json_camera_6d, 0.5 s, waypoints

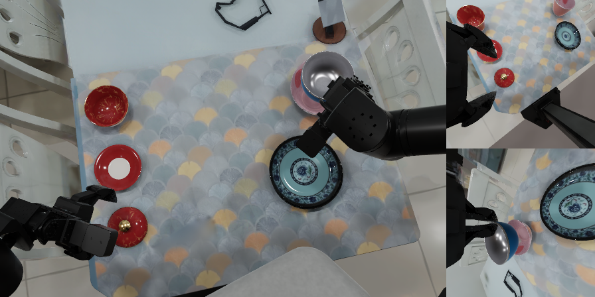R 290 -135 1009, 29 -23 93, -78 -62 9, 4. L -247 162 949, 30 19 94, -31 95 -9, 92. Camera 1091, 0 -25 -97
{"right": {"position": [0.290, -0.135, 1.009], "rotation": [-0.558, 0.748, 0.359, -0.778, -0.623, 0.087], "gripper": 0.004}, "left": {"position": [-0.247, 0.162, 0.949], "rotation": [0.903, 0.259, -0.343, -0.307, 0.947, -0.091], "gripper": 0.092}}

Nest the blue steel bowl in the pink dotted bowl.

{"right": {"position": [0.288, -0.116, 1.076], "rotation": [-0.555, 0.752, 0.356, -0.780, -0.619, 0.091], "gripper": 0.000}, "left": {"position": [-0.247, 0.162, 0.949], "rotation": [0.903, 0.260, -0.343, -0.307, 0.947, -0.090], "gripper": 0.092}}
